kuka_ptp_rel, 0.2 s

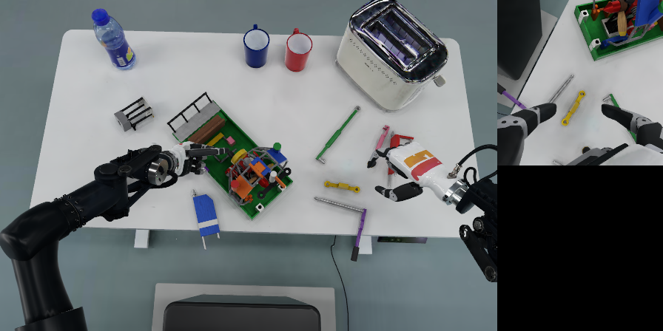R joints 110 -67 -53 89 -53 -4 30, 411 -273 224, -3 55 -84, 90 38 22, 43, tips -7 99 205, -9 165 210, -16 119 145, -37 123 145, -55 128 144. L joints -89 20 29 -68 -45 13 23, 492 74 108, 19 -95 -26, 37 32 -88, 57, tips -16 106 186, -13 190 188, 1 134 131, 21 141 129, 39 150 128. Camera 182 -12 1023, 29 1 -96, 4 -100 0

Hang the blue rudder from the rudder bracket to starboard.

R: GRIP(47.6)
L: PTP_REL {A1 -2.55, A2 2.25, A3 2.10, A4 -4.52, A5 5.56, A6 -1.90, A7 -3.01}
L: GRIP(66.0)
L: SET_thumb({thumb_x 0.0, thumb_y -0.9, thumb_z 0.0})
L: SET_index({index_x -0.2, index_y 1.0, index_z 0.1})
